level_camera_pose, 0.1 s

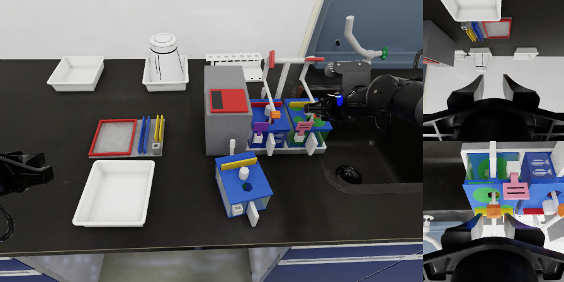R 303 419 468, -3 76 65, -100 -1 -3, 30. L -296 334 244, 5 54 84, -100 3 4, 30. Camera 604, 2 75 66, 100 -3 0
R576605367497576565400499497030 L426584311505554584400503504030

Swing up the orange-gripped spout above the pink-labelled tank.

R575606369497576565400499496037 L426583311505554584400503504030
